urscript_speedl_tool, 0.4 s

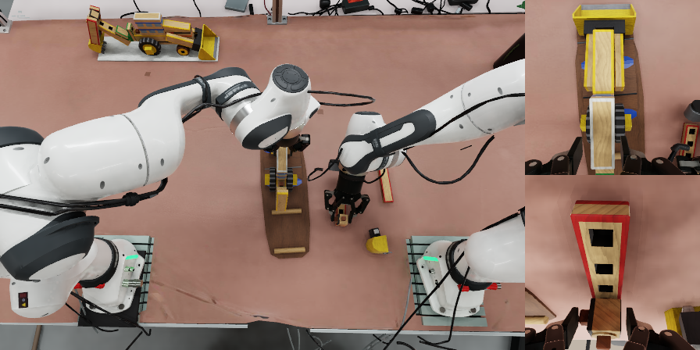R 229 1021 184, -11 71 -70, 99 2 -12, 54. L 37 848 350, 0 100 -1, 100 0 -2, 44. Camera 1057, -2 95 31, 100 3 0

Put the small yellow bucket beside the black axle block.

speedl(in_tool([0.000, 0.002, -0.091, -0.01, 0.00, 0.00]), a=5) # right
rq_move(99) # right
speedl(in_tool([0.000, 0.000, 0.000, 0.00, 0.00, 0.00]), a=5) # left
rq_move(127) # left
